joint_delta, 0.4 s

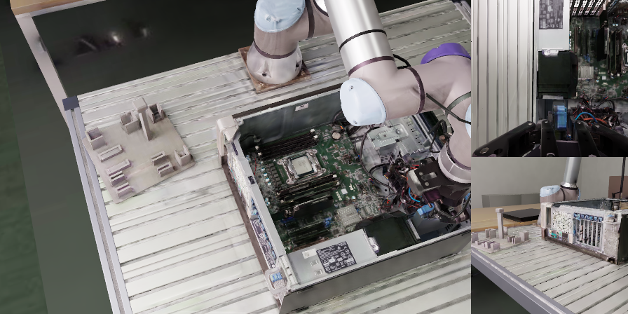R joints 85 -76 90 -105 -90 -95, 593 81 220, -1 0 -100, -100 0 1, 22. Camera 899 -419 1184, -48 16 -86, 33 95 0

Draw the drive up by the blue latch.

R501485438574500501478
